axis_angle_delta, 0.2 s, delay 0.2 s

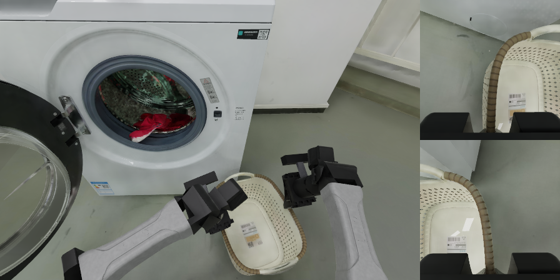R 243 -263 225, 34 22 -91, 21 -97 -15, 10. L 184 -38 228, 42 -15 -89, 25 -93 27, 10. Camera -46 19 852, 69 -4 -73, -3 -100 2

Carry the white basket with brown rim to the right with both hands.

right position: 2.1 -6.0 0.4; rotation: -0.39 -0.92 0.04 1.9; gripper: 0.0
left position: 2.9 -6.0 0.0; rotation: -0.21 -0.23 -0.95 2.5; gripper: 0.0
